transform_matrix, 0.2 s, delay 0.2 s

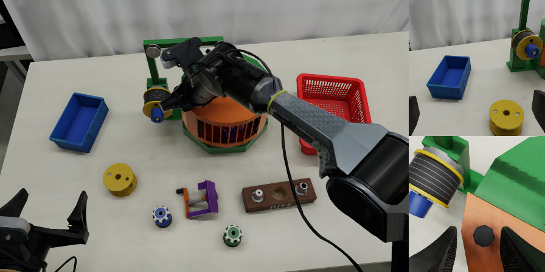R 414 43 179, 43 24 -87, 49 -87 0, 36. L 176 286 200, 96 -4 -27, -5 -100 -3, 99. Camera -6 8 716, 51 1 -86, -1 -100 -2
right matrix: 0.763 0.485 0.427 0.414 0.421 -0.874 0.241 0.043 0.490 -0.004 -0.872 0.179; gripper: 0.036
left matrix: 0.270 -0.045 0.962 0.176 -0.039 -0.999 -0.036 0.286 0.962 -0.028 -0.271 0.200; gripper: 0.099

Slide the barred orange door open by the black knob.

right matrix: 0.762 0.481 0.435 0.419 0.416 -0.877 0.242 0.044 0.497 -0.004 -0.868 0.175
left matrix: 0.269 -0.045 0.962 0.176 -0.039 -0.999 -0.036 0.286 0.962 -0.028 -0.271 0.200
